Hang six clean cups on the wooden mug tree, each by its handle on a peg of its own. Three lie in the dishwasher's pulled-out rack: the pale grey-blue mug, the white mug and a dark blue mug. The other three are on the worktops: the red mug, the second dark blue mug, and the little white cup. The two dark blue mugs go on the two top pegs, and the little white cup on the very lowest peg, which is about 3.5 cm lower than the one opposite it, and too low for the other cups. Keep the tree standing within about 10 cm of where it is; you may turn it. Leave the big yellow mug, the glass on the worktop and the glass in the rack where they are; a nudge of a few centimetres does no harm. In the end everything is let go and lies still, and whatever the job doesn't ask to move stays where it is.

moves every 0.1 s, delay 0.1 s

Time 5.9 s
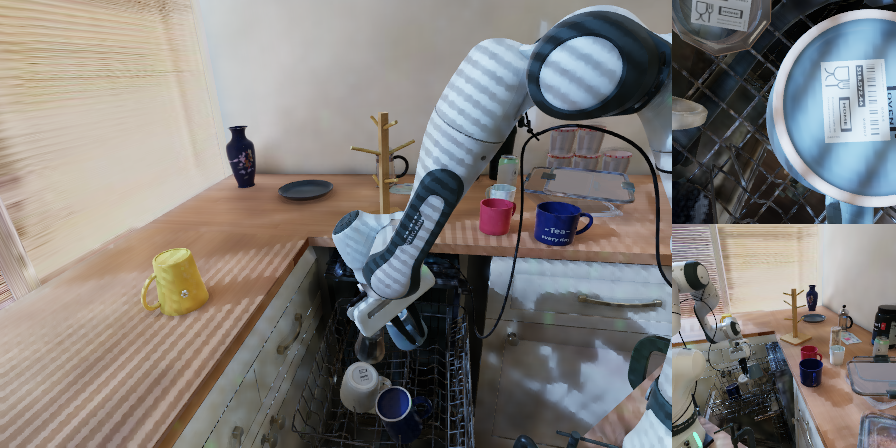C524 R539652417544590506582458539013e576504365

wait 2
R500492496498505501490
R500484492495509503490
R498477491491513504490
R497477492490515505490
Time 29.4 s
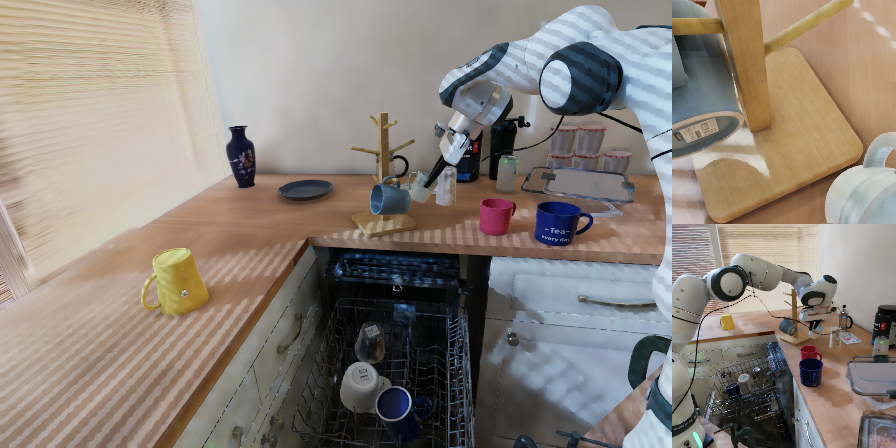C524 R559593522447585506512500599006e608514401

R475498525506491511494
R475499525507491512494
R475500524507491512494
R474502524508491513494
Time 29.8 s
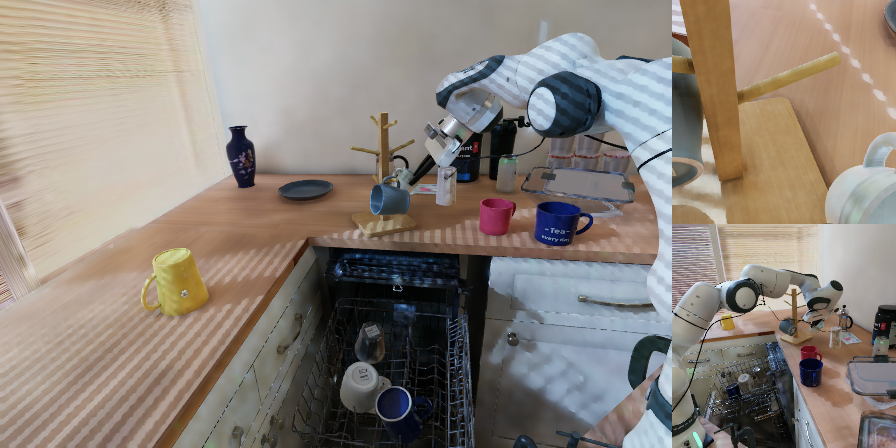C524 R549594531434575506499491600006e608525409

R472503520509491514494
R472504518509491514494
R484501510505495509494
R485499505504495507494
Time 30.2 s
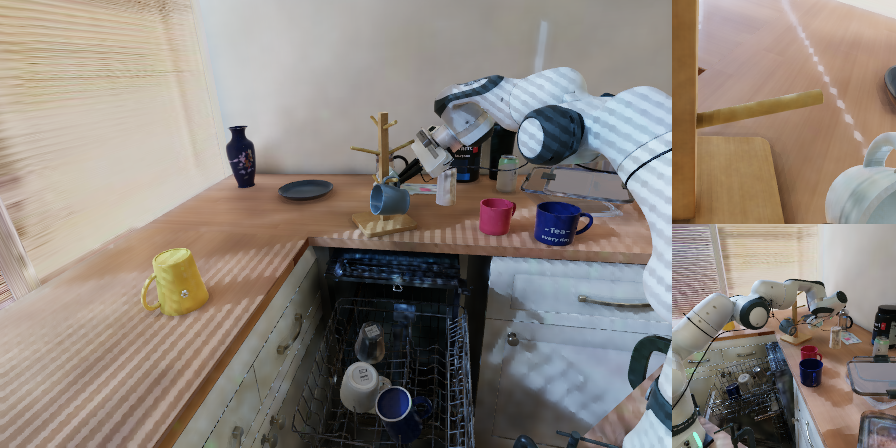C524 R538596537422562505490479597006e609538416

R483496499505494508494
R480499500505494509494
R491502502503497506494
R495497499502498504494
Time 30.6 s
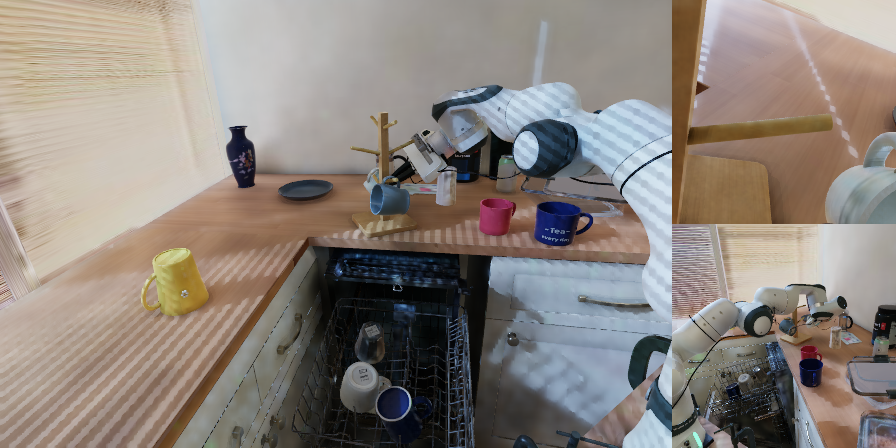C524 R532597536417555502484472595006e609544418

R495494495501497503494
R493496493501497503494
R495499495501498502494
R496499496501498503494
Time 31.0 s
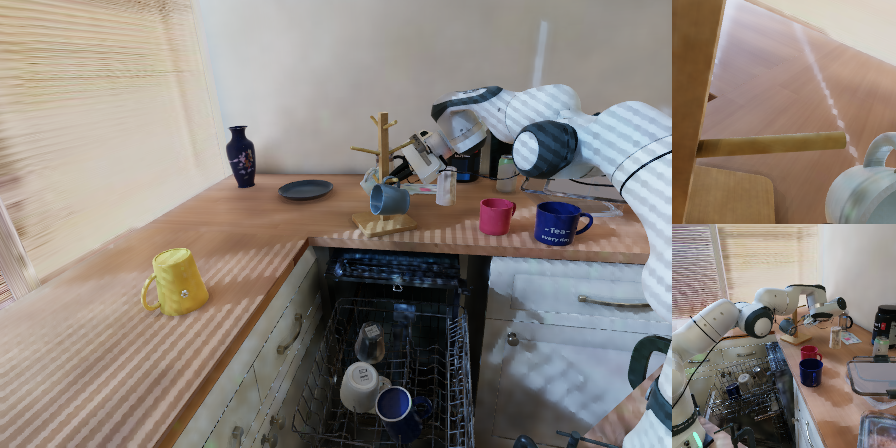C524 R529595534415553499480470593006e608544418

R496497496501498503494
R496497496501498503494
R498498497
R499497499
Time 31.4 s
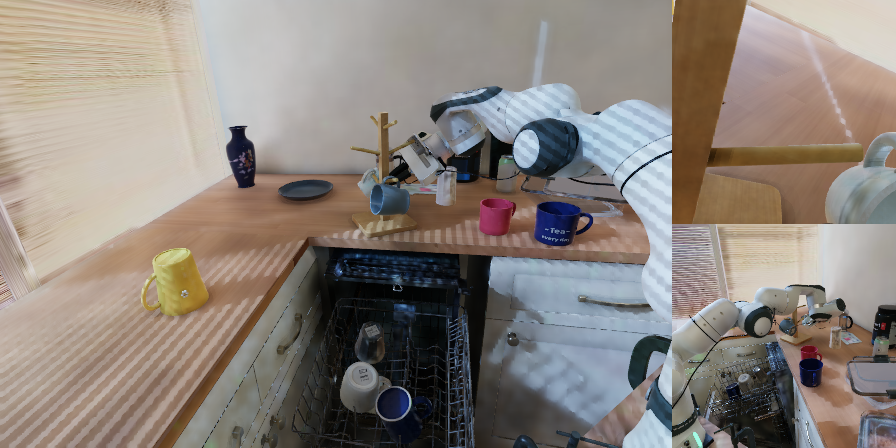C524 R528595532415552497478469593006e608543418

R501498501
R501498501
hold
R500498501
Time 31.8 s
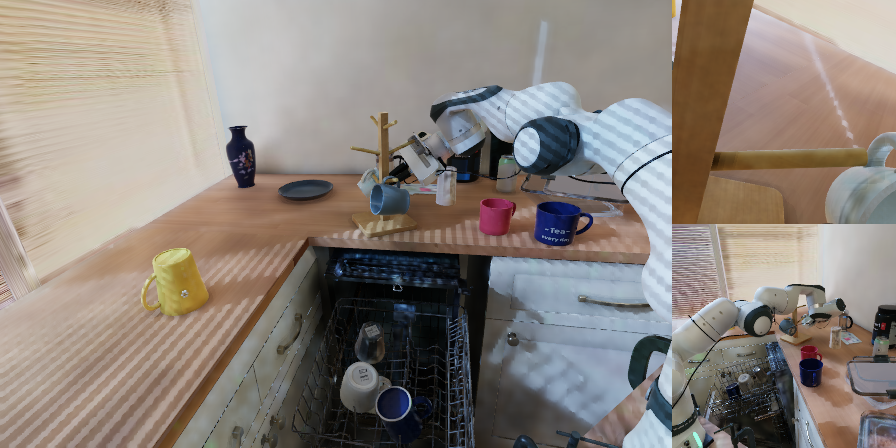C524 R528595532414552498479469593006e608543417

hold
hold
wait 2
R501500499
R502500497500502500494
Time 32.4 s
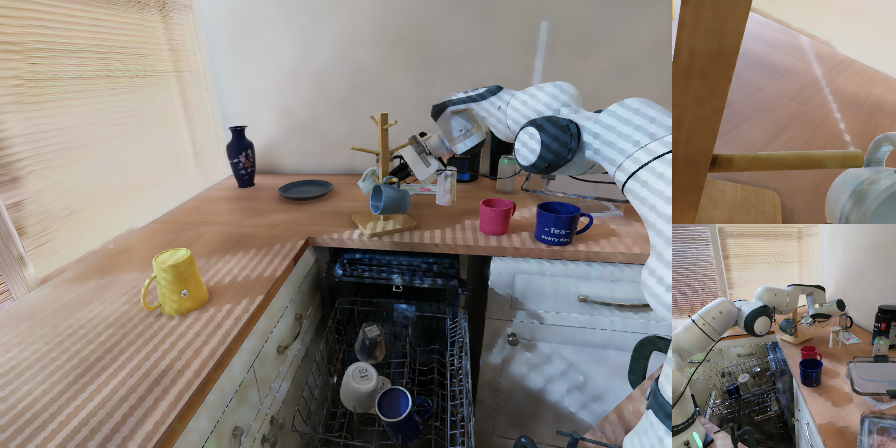C524 R528595532414551498479469593006e609541417

R503500494e502479493
R502501491
R502502491
R503504492
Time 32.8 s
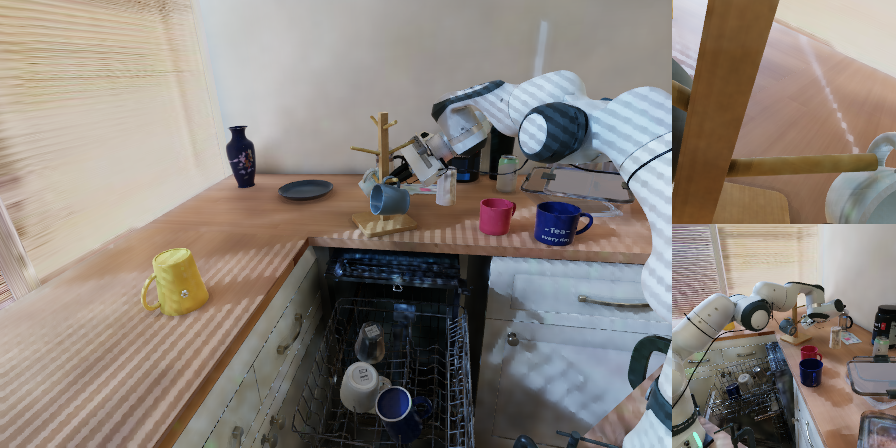C524 R529595529414551499481469593006e609536415

R503503491
R503502491
R503504490
R503504492
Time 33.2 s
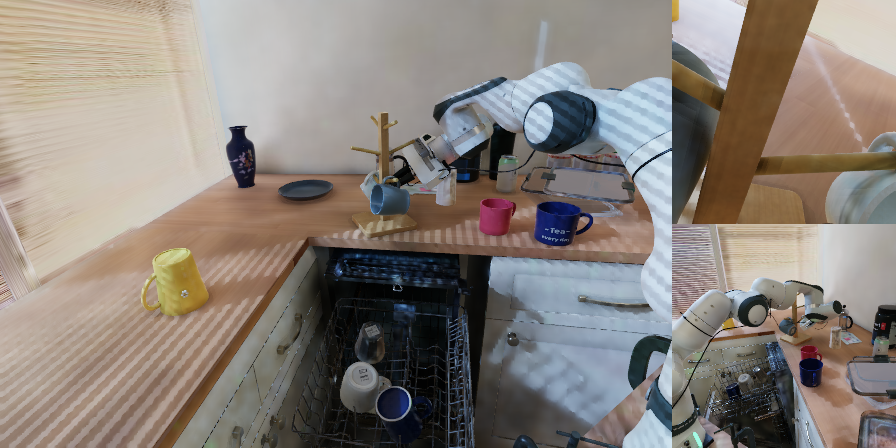C524 R530596526414551499481469593006e610531413

R503504492
R502504491
R502503492
R502503492
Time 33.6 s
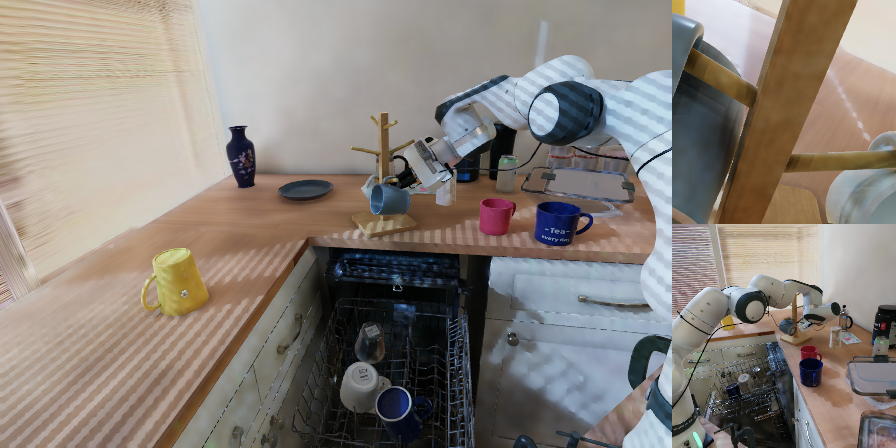C524 R531597522414551499481469593006e611528411

R502502495
R502502495
R502503494
R502503494
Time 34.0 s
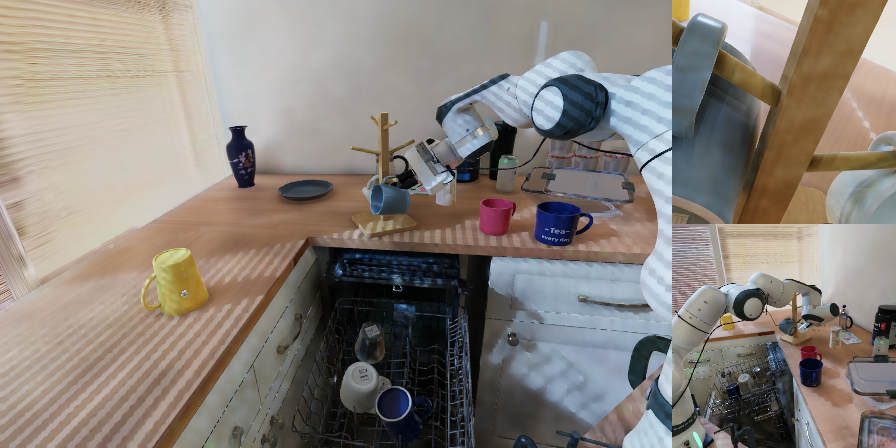C524 R531598520414551499481469593006e611525410

R502501497
hold
hold
hold
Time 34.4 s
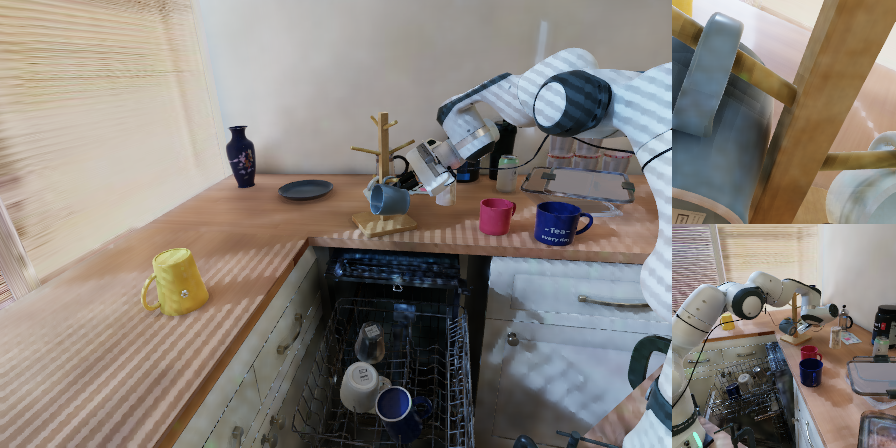C524 R532598519414551499481469593006e612524410

R500500500500500500524
R500500500500500500524
R500501500500500500517
hold
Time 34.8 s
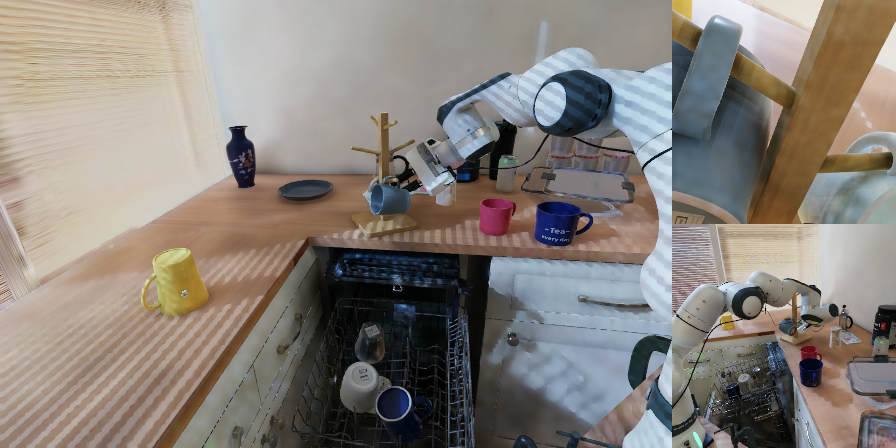C524 R532598519414551499481469593028e612524410

hold
hold
hold
hold
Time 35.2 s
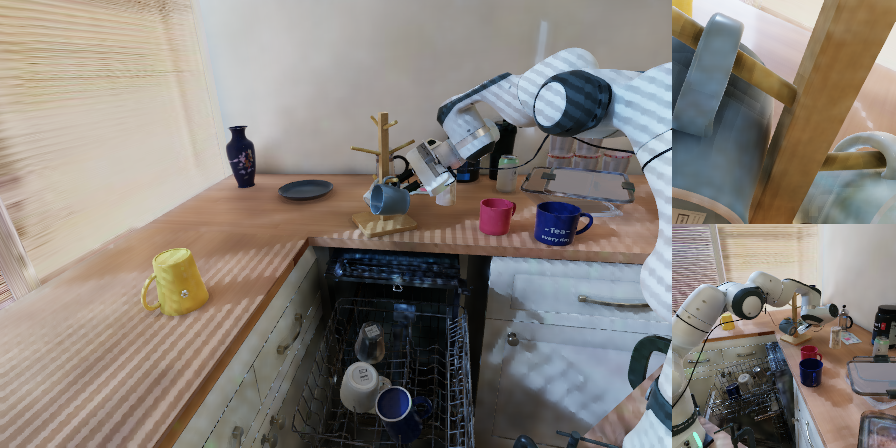C524 R532598519414551499481469593028e612523409

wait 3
R511493500
R522487500
R532480498500500500517
R533481496500500499517
R531485495500499497509
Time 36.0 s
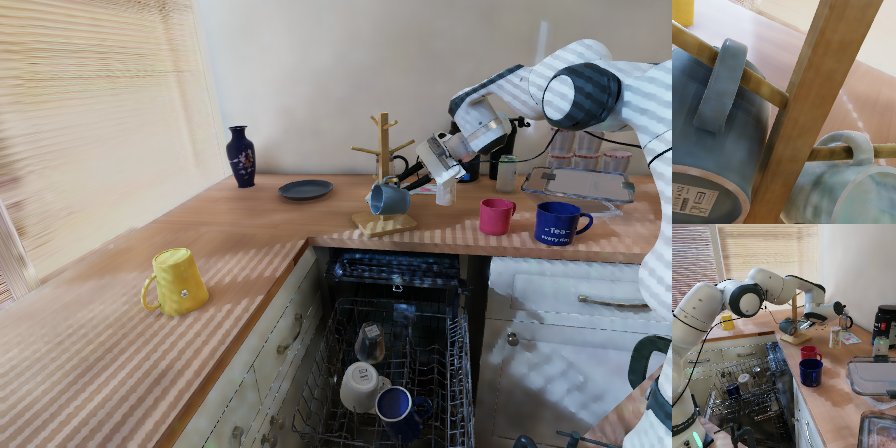C524 R543592520414551501482468593044e616520408

R532487494499499495500
R533489491499499492500
R533492488500499490500
R531494486500499488500
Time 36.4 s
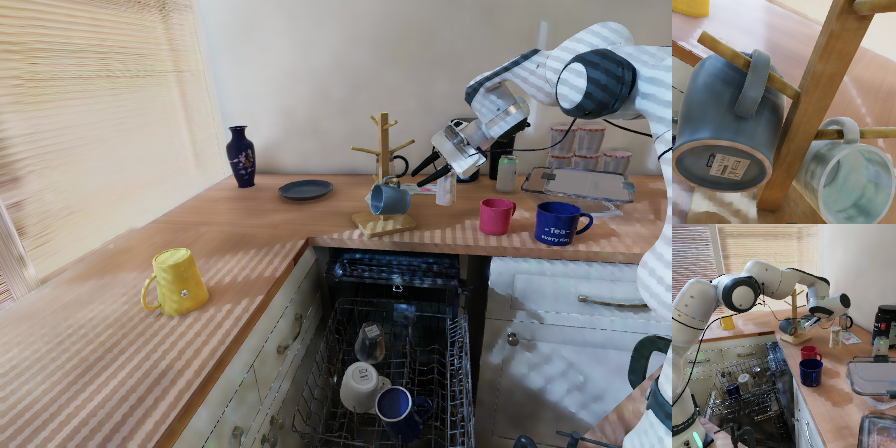C524 R556587518419559500477470593045e619514404

R532496486500499487500
R533497486499499486500
R533497486499499486500
R533497486500498485500
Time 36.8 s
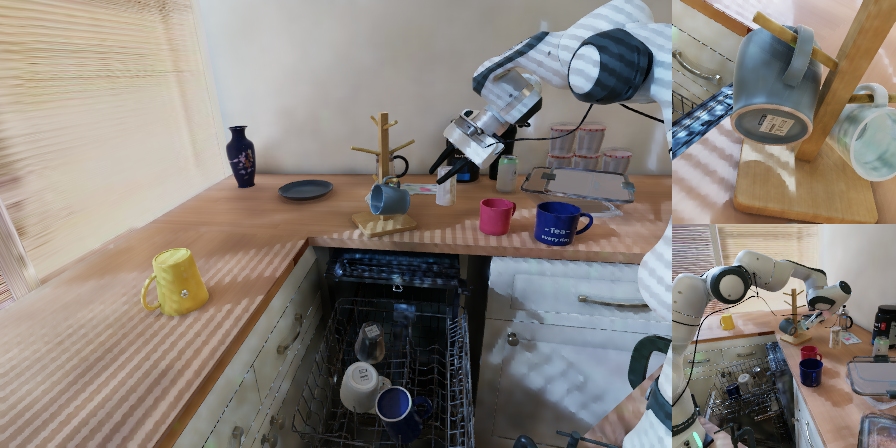C524 R570585513432574499471474592045e619508398

R533497485500499485500
R532497484500499485500
R533498485500499486500
R533498486500499486500
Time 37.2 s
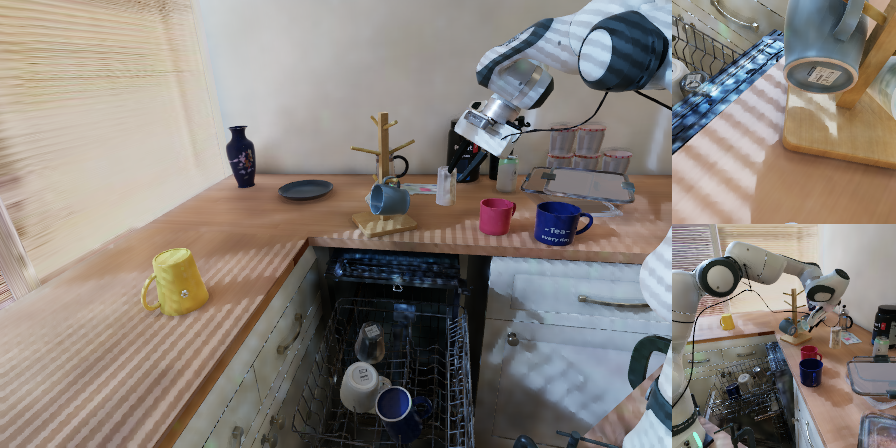C524 R583584508449586498464480591045e619503392

R534497485500500485500
R533497484500500485500
R532497485501499485500
R534499486500499485500
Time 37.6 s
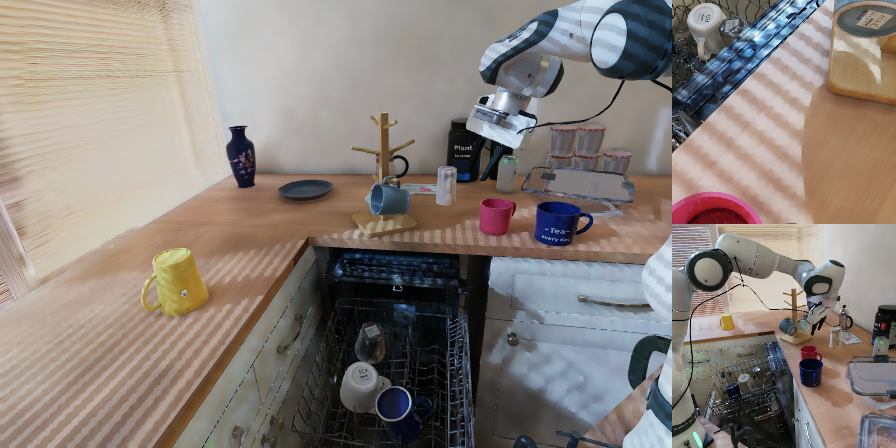C524 R597583503468595499459487590045e619498386

R534499486500500485500
R520499490500500491500
R516500491500500493500
R519502492500500492500
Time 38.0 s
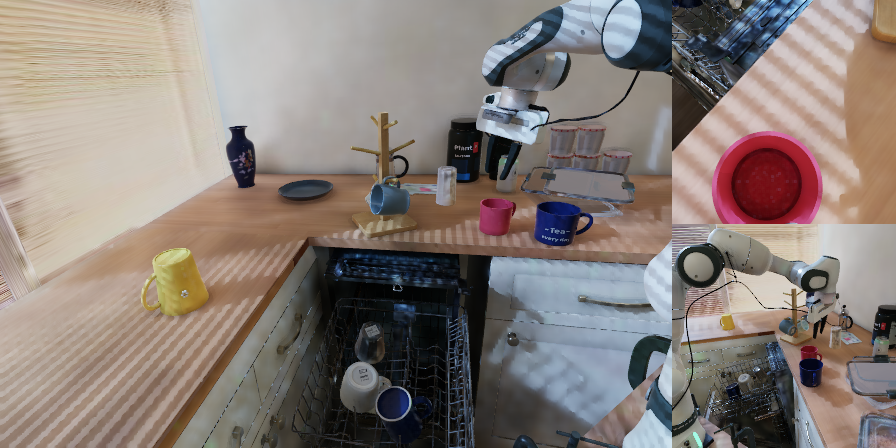C524 R607582499483599499456493590045e619495381

R522502491500500491500
R513500493500500494500
R509503495500500495500
R509505496500500496500
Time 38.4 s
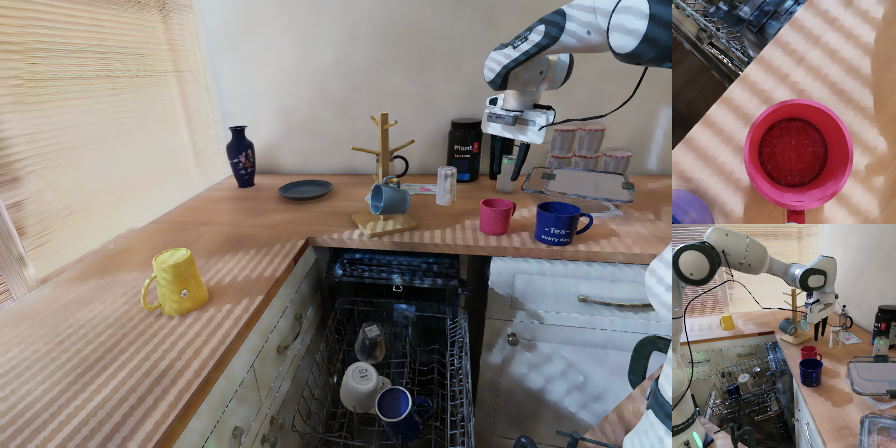C524 R613583497493600499455497589045e619494380

R510506495500500496500
R509504495500500497500
R507503496500500497500
R507503496500500497500
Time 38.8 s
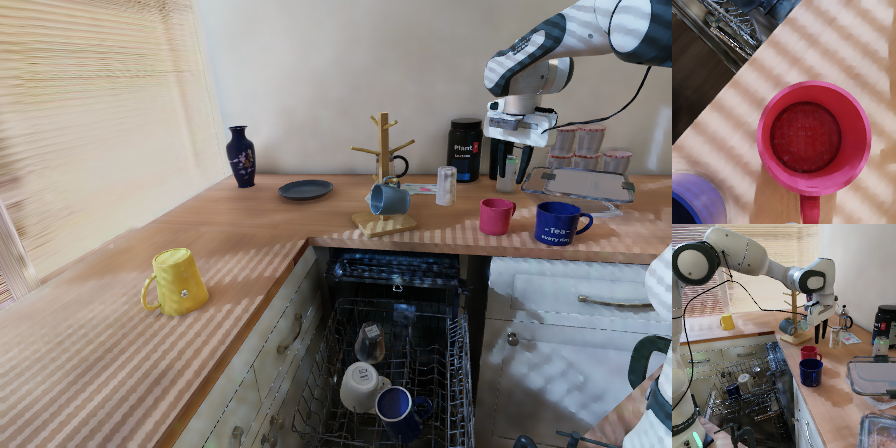C524 R616585496497600499455499589045e619494379

R508503496500500497500
R506503496
R503501497
R502500498
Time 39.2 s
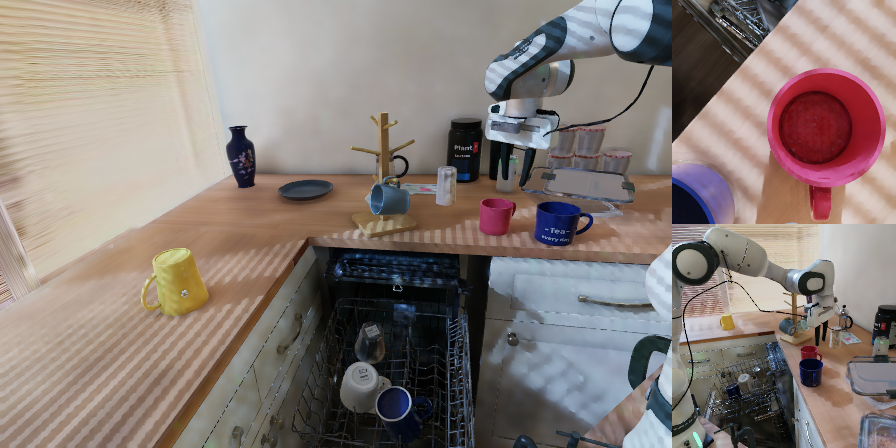C524 R618587495499600499454500589045e619494379

R502499498
R502499498
R502499498
R502500498
R501500499
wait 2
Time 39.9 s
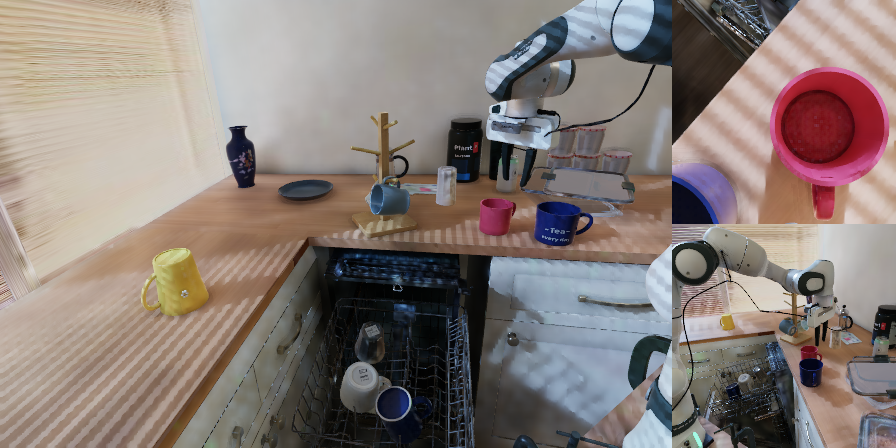C524 R618586495500600499455500589045e619494379

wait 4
R500513499
R501526498501500499500
R500533500
R500529500
R500523501
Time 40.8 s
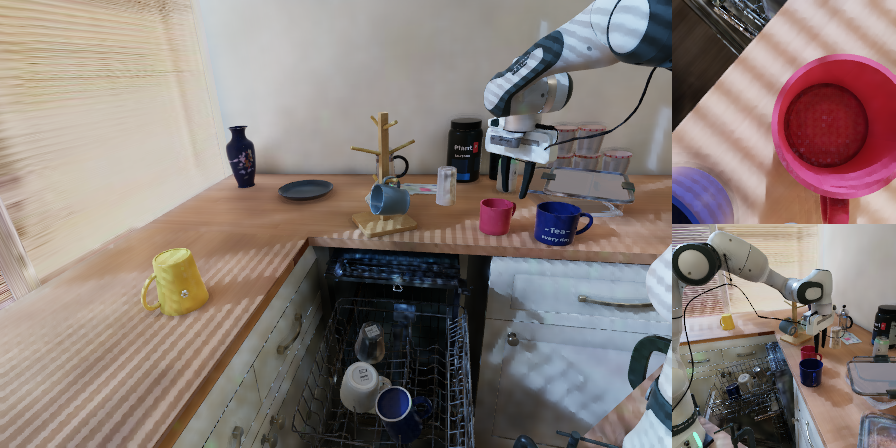C524 R618597494501600500455500589045e619495380

R500525501
R499516501500500501460
R499505501500500501460
R499497501500500501469
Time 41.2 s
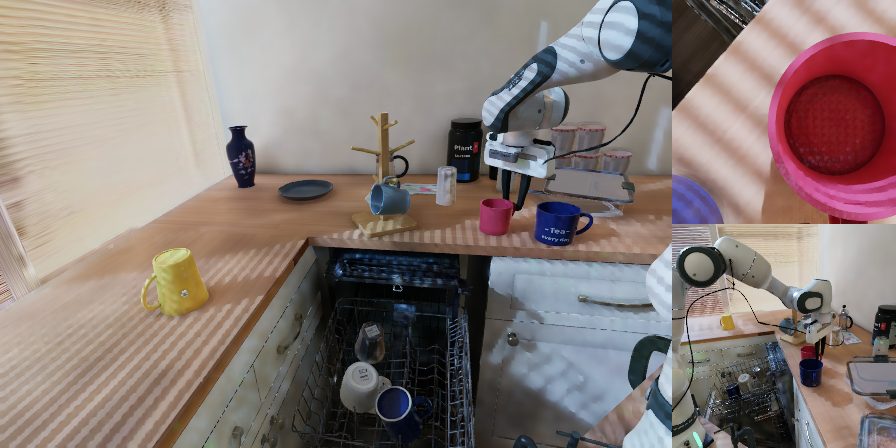C524 R618604494501600500455500589013e618496382

R499499500500500501487
R499500501500500501487
R500499501500500500487
R500491501
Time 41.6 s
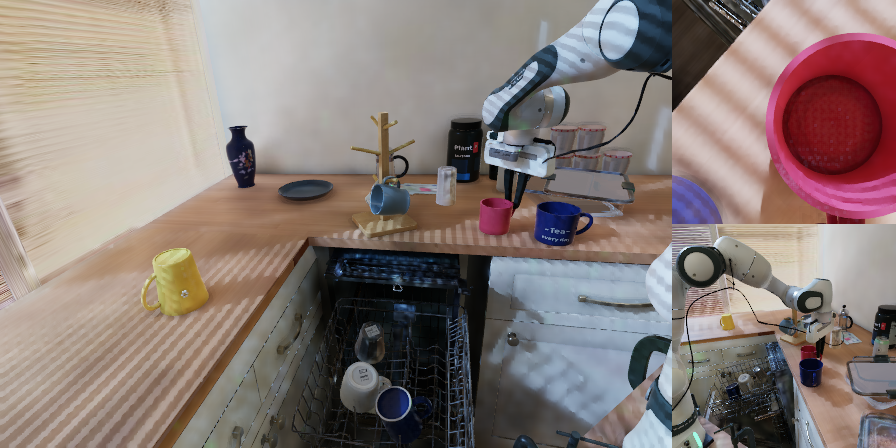C524 R618604494500600500455500589013e619496382

R500483500
R500471500
R500466498
R500479499
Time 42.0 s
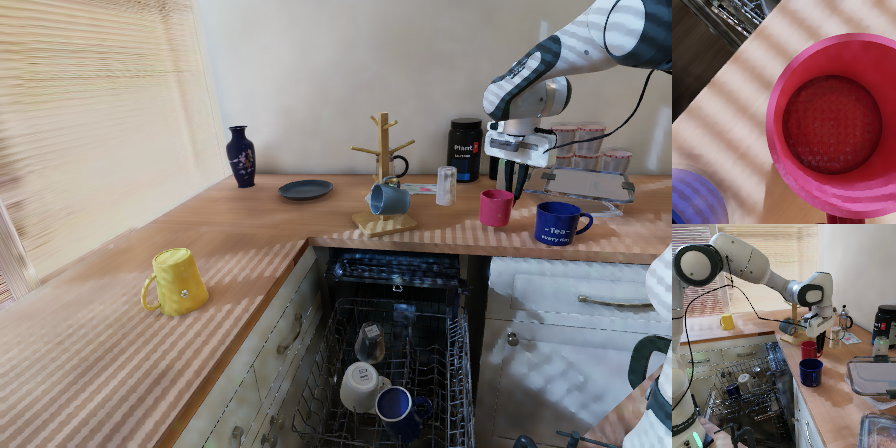C524 R618594495500600500455500589013e619495380

R500495499
R501505500
R501502501
hold
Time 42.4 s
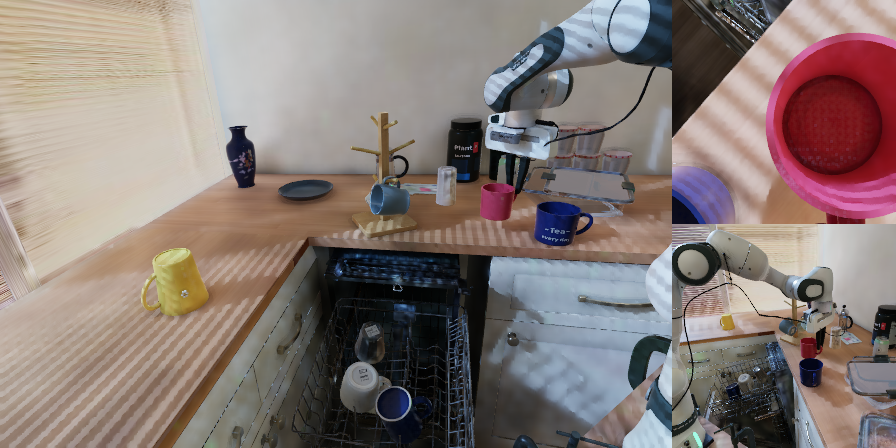C524 R618593495500600500455501589013e619494379

hold
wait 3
R496497502503497497490
R491494505506494495490
R485491507509491492490
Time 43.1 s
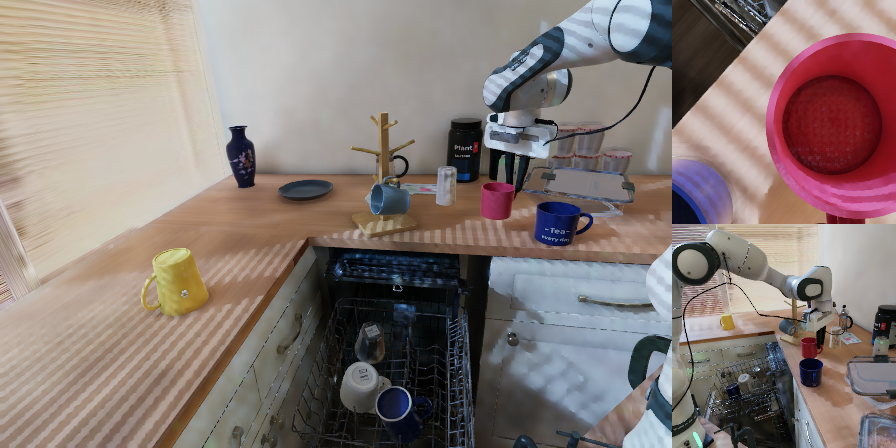C524 R617591496504600504451499587013e619493377

R485490508510489491490
R485489509511488490490
R484489508510489490490
R484489508511489490490
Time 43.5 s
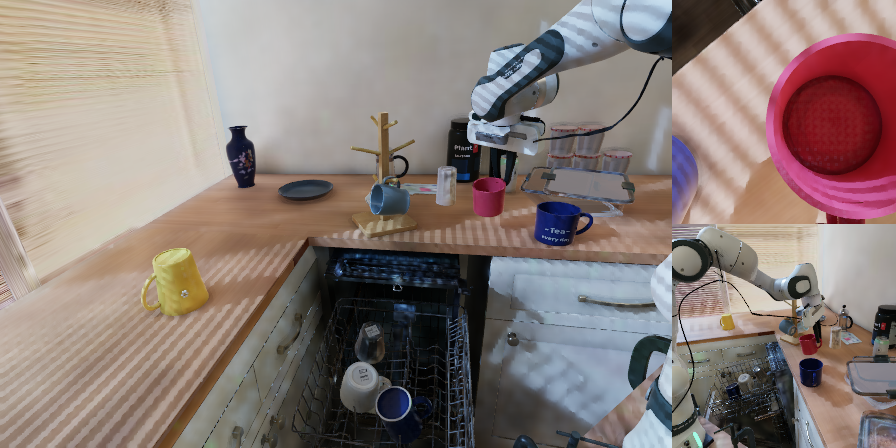C524 R610586499516597520436494576013e618491372

R484489509511488491490
R484489509511488491490
R485488509511488491490
R483487509511488491490
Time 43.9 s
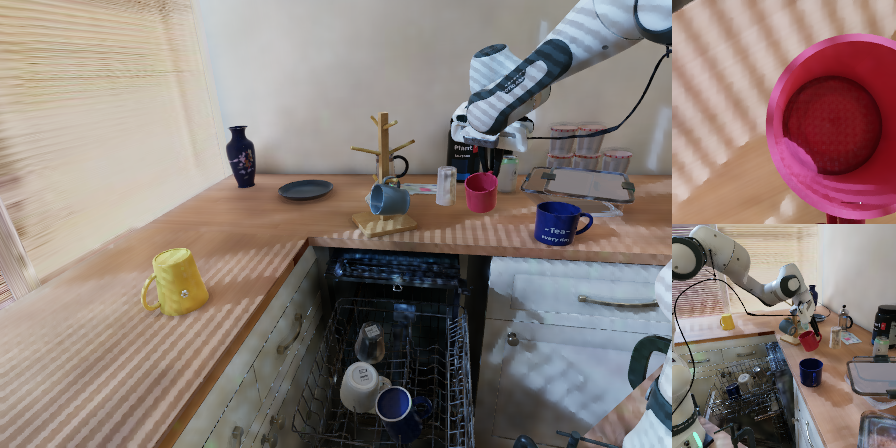C524 R602581503523589539422493562013e617489368

R484488508511488491490
R484487508511488491490
R483487508511488492490
R484487508510487492490
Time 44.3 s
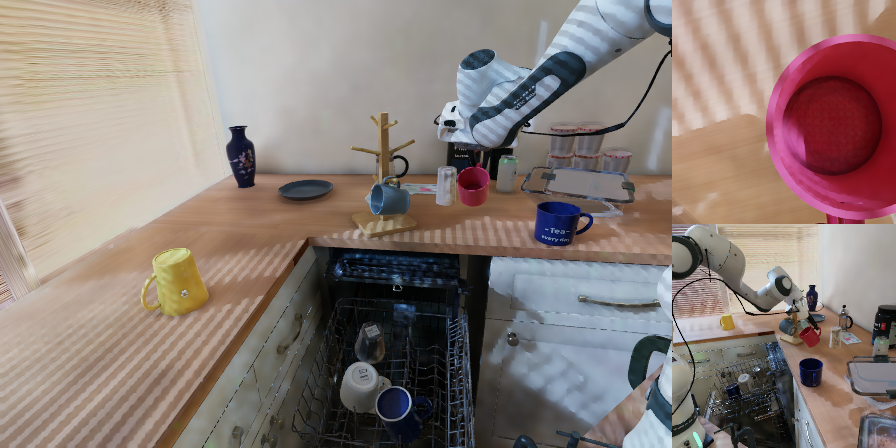C524 R595575507525578557411495545013e617488365

R484486508510487492490
R483487508511487492490
R482486508511486492490
R483486507510486492490
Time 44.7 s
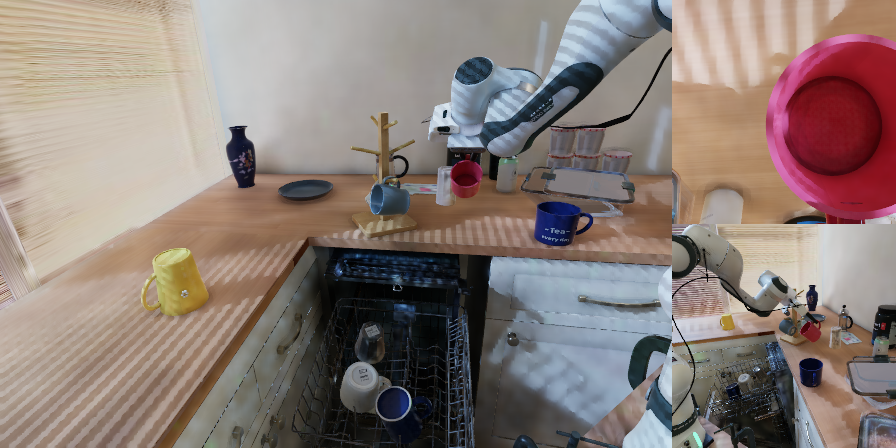C524 R587570510520566573403501526013e618488364

R484485508510486492490
R483484508510486492490
R482484508509486493490
R481483507509486493490
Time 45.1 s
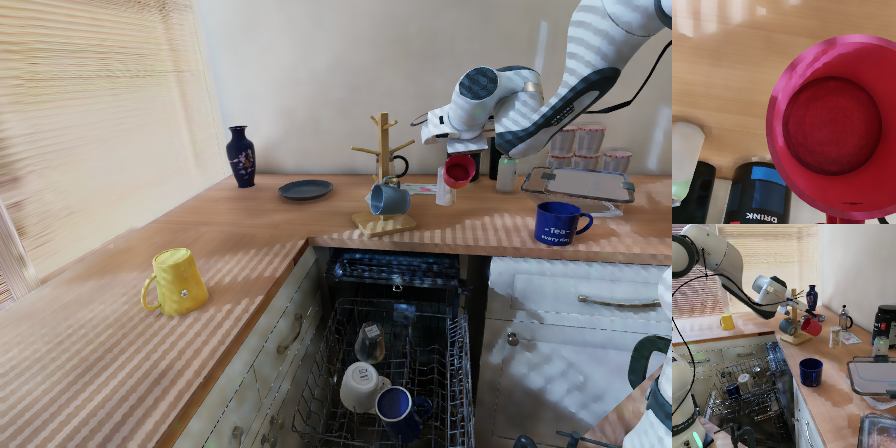C524 R580563512511553584401511506013e618488363

R481484507509485493490
R479485507509485492490
R478484508508485492490
R476485507507487493490
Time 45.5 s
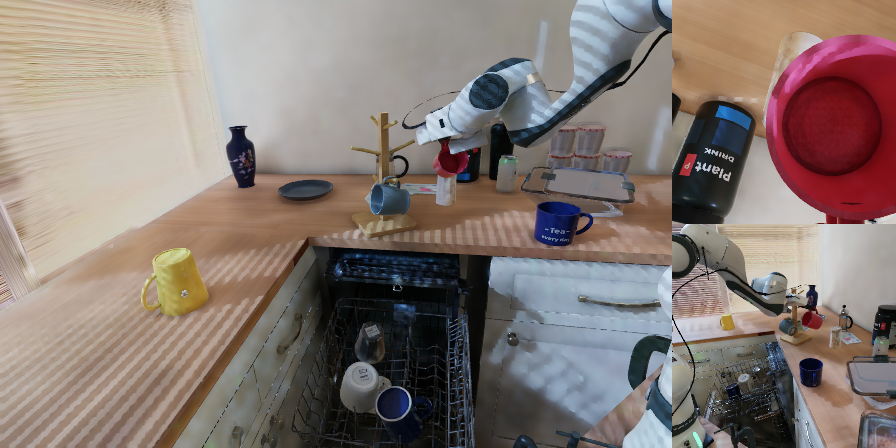C524 R572556514497542591404523487013e617488364

R478489504505489495490
R481493503504492496490
R489497502502495498490
R491499502502497499490
